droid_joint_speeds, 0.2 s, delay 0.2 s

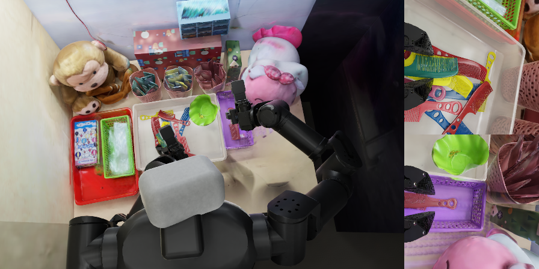R joints -44 -50 56 -101 -106 46 -56, 482 -211 114, 42 2 -91, 12 -99 3, 28. L joints -1 5 -32 -99 50 30 75, 405 100 26, 53 32 -78, 41 -91 -9, 39. Camera 28 -47 1313, 30 -1 -95, -9 -100 -1

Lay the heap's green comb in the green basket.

[0.00, 0.00, 0.00, 0.00, 0.00, 0.00, 0.00, 0.70, -0.01, 0.22, 0.12, -0.23, 0.20, 0.16, 0.02, 1.00]
